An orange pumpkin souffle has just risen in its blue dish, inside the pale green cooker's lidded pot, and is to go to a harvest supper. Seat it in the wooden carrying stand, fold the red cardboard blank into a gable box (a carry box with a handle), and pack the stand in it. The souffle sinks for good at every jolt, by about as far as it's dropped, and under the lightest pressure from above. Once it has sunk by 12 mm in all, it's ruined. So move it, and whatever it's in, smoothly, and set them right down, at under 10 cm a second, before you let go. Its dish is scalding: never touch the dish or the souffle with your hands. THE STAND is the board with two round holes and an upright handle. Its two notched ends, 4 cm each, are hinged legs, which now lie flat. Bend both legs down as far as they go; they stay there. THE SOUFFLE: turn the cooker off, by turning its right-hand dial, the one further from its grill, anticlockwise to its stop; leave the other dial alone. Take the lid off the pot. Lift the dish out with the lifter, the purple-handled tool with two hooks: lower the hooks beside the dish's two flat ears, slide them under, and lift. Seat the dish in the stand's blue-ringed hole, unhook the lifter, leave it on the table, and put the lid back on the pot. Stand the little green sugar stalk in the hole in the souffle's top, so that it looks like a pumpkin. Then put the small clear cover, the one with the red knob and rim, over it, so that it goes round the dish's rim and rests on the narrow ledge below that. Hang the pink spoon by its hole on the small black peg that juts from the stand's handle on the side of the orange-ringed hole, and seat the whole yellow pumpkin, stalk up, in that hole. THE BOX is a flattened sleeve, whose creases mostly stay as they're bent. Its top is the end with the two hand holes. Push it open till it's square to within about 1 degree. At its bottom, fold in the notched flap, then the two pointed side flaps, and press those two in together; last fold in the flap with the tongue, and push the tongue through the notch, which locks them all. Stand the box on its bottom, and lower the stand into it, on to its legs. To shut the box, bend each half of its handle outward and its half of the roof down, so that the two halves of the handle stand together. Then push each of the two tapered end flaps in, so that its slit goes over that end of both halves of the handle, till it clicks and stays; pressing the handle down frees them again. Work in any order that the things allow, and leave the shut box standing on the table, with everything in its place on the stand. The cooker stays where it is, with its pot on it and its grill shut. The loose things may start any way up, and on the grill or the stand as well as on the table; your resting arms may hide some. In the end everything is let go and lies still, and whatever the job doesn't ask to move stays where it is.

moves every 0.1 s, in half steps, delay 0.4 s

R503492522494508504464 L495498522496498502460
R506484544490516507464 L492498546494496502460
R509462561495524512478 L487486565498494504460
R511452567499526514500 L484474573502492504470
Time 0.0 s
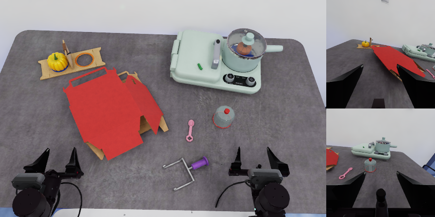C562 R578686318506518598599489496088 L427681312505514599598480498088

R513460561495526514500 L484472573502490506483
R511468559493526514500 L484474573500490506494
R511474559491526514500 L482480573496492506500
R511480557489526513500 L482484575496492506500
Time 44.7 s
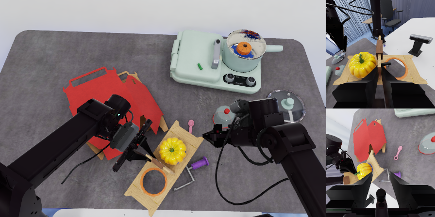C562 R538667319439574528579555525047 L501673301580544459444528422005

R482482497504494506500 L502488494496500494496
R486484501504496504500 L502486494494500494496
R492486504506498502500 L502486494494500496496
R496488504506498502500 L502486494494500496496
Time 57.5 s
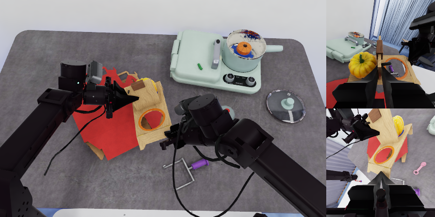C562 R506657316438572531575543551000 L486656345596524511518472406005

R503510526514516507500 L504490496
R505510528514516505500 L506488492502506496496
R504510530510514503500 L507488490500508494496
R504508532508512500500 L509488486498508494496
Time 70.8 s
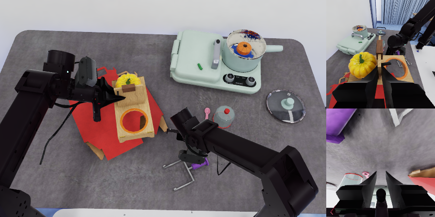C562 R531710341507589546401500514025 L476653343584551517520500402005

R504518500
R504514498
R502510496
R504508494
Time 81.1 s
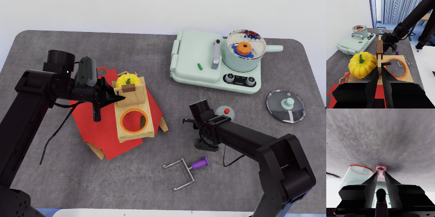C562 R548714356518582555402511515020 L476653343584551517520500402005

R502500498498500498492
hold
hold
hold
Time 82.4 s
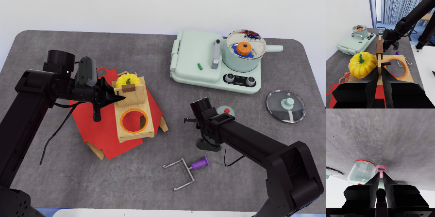C562 R549706354518583553402511516009 L476653343584551517520500402005

R516456509499522520492
R521446511497528524492
R525434517498532530492
R529438514496532530492
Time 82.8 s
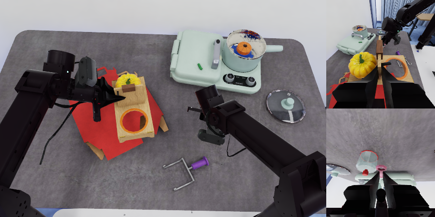C562 R551694355517585550404503527009 L476653343584551517520500402005

R532458496494532532492
R535474484494532532492
R535484474494534530492
R535482474498534530492
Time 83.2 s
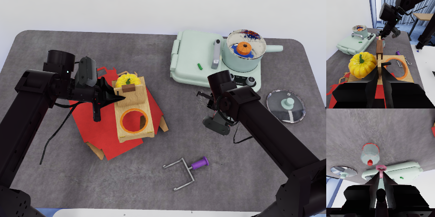C562 R555684358513587547410491543009 L476653343584551517520500402005

R538486472498534532492
R540490472496532532492
R538488472498532532492
R536488470498532532492
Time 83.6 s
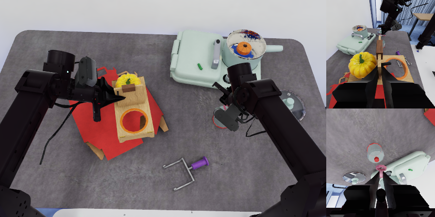C562 R563679355507591541424478561009 L476653343584551517520500402005

R536488470498532532492
R536488472498532532492
R538488472498532532492 L522500495500498500496
R538486472498532532492 L547500490500494500496
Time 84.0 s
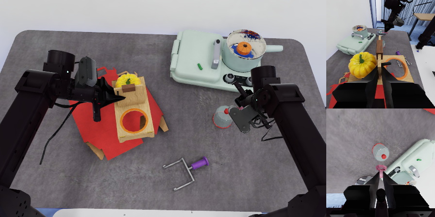C562 R572678350499592538443468576009 L476653343584551517520500402005

R531488474499528528492 L567500487500492500496
R525488477499524526492 L571498492500490498496
R521488479499522524492 L566500495502488498496
R521488481499522522492 L568500496502488500496
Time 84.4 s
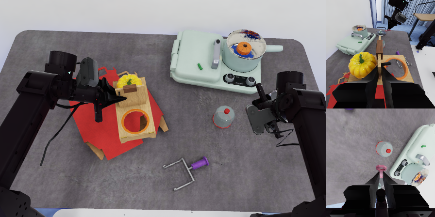C562 R580676345492592537464462585009 L477653342584551518521500402005

R521488481501522522492 L570498496502488500496
R523488481501522522492 L572498494502488498496
R523488481501522522492 L570500494502486498496
R523488479501520522492 L572500496504486498496
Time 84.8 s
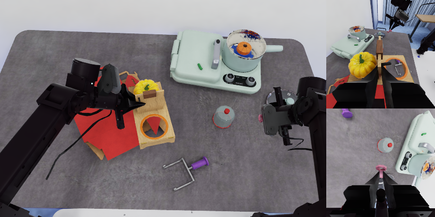C562 R588675339484592537487461591009 L493654338583551520524499403005

R523486481501520522492 L572500498504486498496
R523486481501522522492 L572506500504486498496
R523484481501522522492 L572506500504486498496
R525486481501522522492 L572502500504486498496
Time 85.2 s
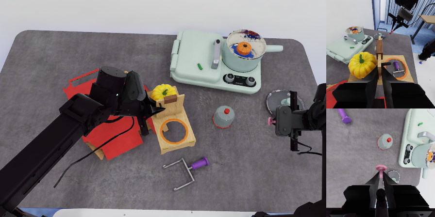C562 R595674335479590538505462592009 L507655335582552524529498404005

R525486483501520522492 L572500500504486496496
R525486483501520522492 L572504500504484496496
R525486481501522522492 L574506500504484496496
R523488479501522522492 L572506500506486496496
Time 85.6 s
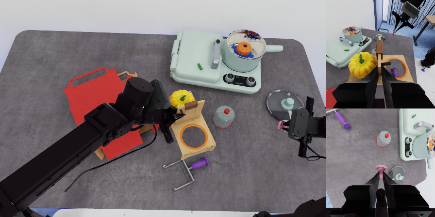C562 R601673331474588540522465591009 L521657332581552528534498406005

R523490479501522522492 L572506502506486496496
R523492479501520520492 L572506502504484496496
R518502471503520520492 L572508500504484496496
R512512463503520520492 L572510500504486496496
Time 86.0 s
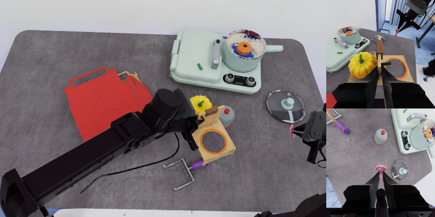C562 R607672326470585542539470587009 L536660328579552532539498408005

R508518458501520520492 L570512500504486496496
R506520458503520520492 L570512500504484496496
R504522456503520520492 L570512500504484496496
R504522456503520518492 L570516498504486496496
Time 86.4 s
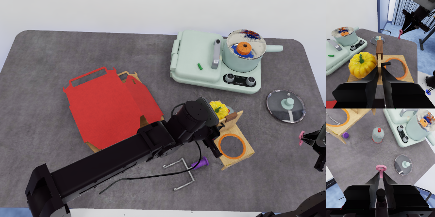C562 R613674320466582546554477581009 L550664326577552537544499410005

R502522458503520518492 L568520498504486498496
R500524458503520518492 L566522499504484498496
R500524458501520518492 L566522497504484498496
R500520466501518516492 L556536501504486498496
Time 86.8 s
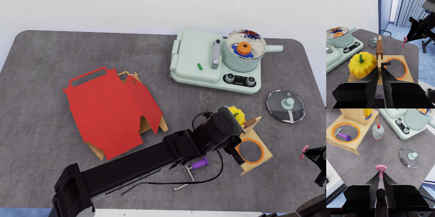C562 R615680311463579549567487573009 L564668323576551541548499412005

R497516474503514514492 L546552502502486500496
R497512482503512510492 L536552506502488500496
R496504494504506506492 L520546509504490498496
R496496502504502502492 L507536510504492496496
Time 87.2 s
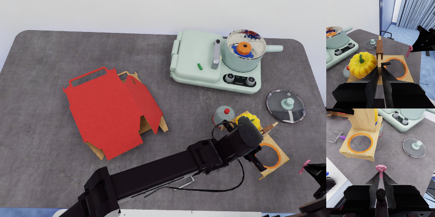C562 R616686302462576553577496563009 L578673320574551545552499415005

R498494504 L503528514506492496496
R498494504 L501524514506492496496
R496494506 L501518512506494496496
R496494506 L501514512504494496496
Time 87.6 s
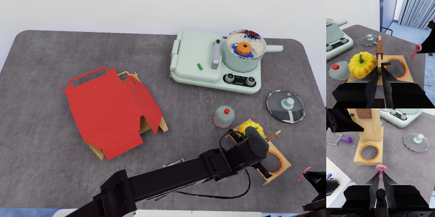C562 R616688298461574554581500559009 L583684319572553546554499416005

R498494506 L501512512504494496496
R498494506 L501514510504494498496
R498494504 L501512512504494498496
R498494506 L501512512504494498496
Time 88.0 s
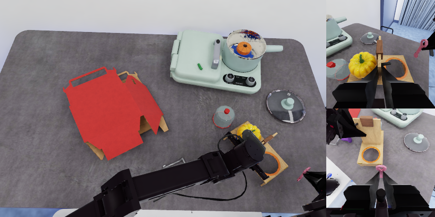C562 R616688298461574554581500559009 L583688319572552547555499417005

R498494506 L501514510504494496496
R498494506 L501512510504494496496
R498494506 L499506510504494498496
R498494506 L499500512504494498496
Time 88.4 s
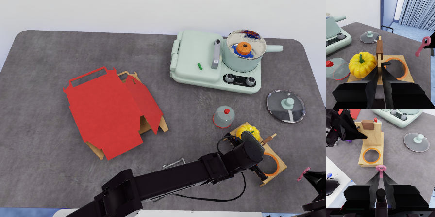C562 R616688298461574554581500559009 L583691319572552547555499417005

R498494504 L499500510504494498496
R498496502 L499500510504494498496
L499500510504494498496
L499500510504494498496
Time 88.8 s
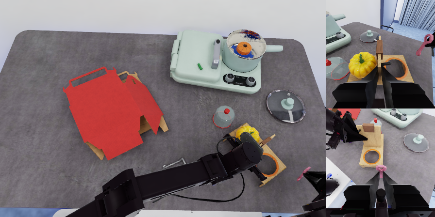C562 R616688298461574555581500559009 L584692319572552547555499417005

L499500512504494498496
L500500508504496498496
L500502506
L500500504
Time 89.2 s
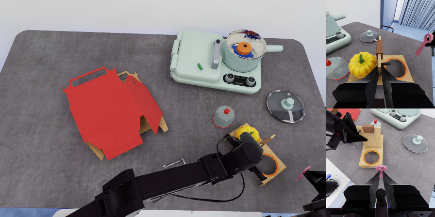C562 R616688298461573556581499558009 L584692319572551547555499417005

L500500504
L500498504
L500498504
L500500504
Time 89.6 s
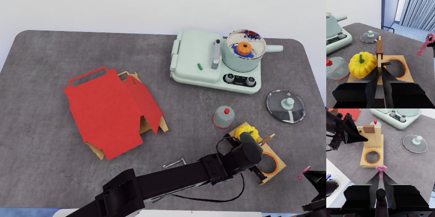C562 R616688298461573556581499558009 L584693320571551548556499417005

L500500504
L500498504
L500498504
L500500504
L500500504
L500500504
L500498504
L500498504
hold
L500500504
L500500504
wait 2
L500498504502498500523
L500500502502498500523
L500502500500500500516
L498508498
L496510496
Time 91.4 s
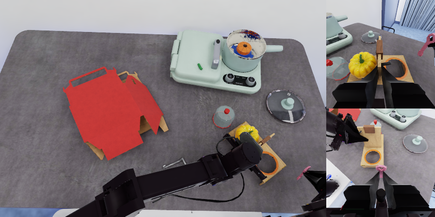C562 R616688298461573556581499558009 L584692320571550549557500418008

L496510496
L496510496
L498510496
L498510496
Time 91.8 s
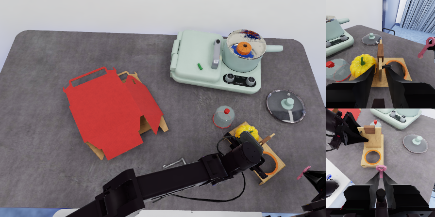C562 R616688298461573556581499558009 L584691321572548550558500418026

L487496489
L475480481
L463460472
L458446466
L464458470
R484490503504500502492 L456476500500498502500
R466480508506500504492 L445490527500498502500
R472480509506500504492 L456494532
